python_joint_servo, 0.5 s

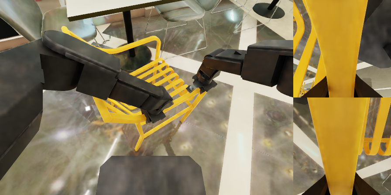R joints -63 24 100 -49 11 61 -1, 597 -262 547, -2 -8 -100, 85 52 -6, 27. L joints 65 -5 -121 84 81 30 -74, 424 24 577, -13 32 -94, -87 -49 -4, 27. Torso joints 144. Base. Camera 217 22 1138, 49 0 -87, 0 -100 0
right.servo_j([-1.098, 0.421, 1.752, -0.851, 0.194, 1.065, -0.015])
right.gripper.move(0.027)
left.servo_j([1.132, -0.079, -2.108, 1.471, 1.417, 0.517, -1.293])
left.gripper.move(0.027)
torso.move(0.144)
base.move(0.000, 0.000, 0.000)

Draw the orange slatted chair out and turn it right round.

right.servo_j([-1.023, 0.570, 1.611, -0.988, -0.029, 1.093, 0.261])
right.gripper.move(0.000)
left.servo_j([1.158, -0.053, -2.138, 1.424, 1.351, 0.324, -1.320])
left.gripper.move(0.000)
base.move(0.000, 0.000, 0.004)
